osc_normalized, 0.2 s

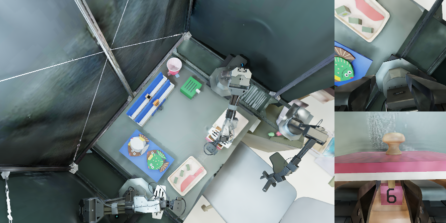R -184 -117 20, 0 8 -100, 100 -6 0, 30. L -103 365 234, 0 0 -100, -50 86 1, 52. Camera -40 195 1511, 14 -17 -97, -78 -62 -1

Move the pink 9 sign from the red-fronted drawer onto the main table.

[0.003, 0.001, -0.008, -0.011, -0.015, 0.000, 0.09, 0.000, 0.000, 0.000, 0.000, 0.000, 0.000, -0.72]
